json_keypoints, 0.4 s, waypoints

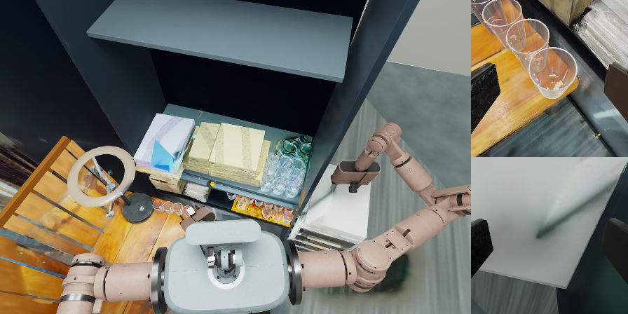R 346 -493 393, -1 2 -100, 6 100 2, 82. L 388 187 105, 58 41 -70, 57 -82 -1, 81. Camera -127 -18 1483, 51 -3 -86, -6 -100 0
{"right": {"points": [347.3, -495.0, 512.9, 343.3, -543.6, 392.1, 349.6, -442.1, 393.8]}, "left": {"points": [318.4, 138.6, 189.8, 417.1, 145.8, 105.0, 359.3, 229.1, 105.6]}}

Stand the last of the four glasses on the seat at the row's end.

{"right": {"points": [347.5, -495.2, 513.0, 343.3, -543.8, 392.1, 349.8, -442.3, 393.8]}, "left": {"points": [317.8, 138.9, 192.5, 416.6, 145.0, 107.6, 358.7, 229.0, 107.6]}}
